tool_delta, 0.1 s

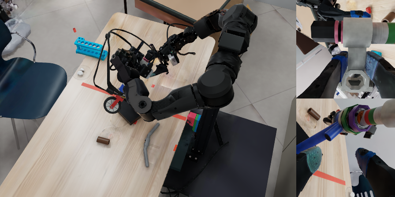R -2 1067 856, -64 11 -76, -45 -85 26, 43. L -45 972 843, 26 73 63, -57 64 -51, 20. Camera 1240, 0 83 56, 100 0 0

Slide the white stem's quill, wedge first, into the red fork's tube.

R500500500500500500501 L500507500500500500480
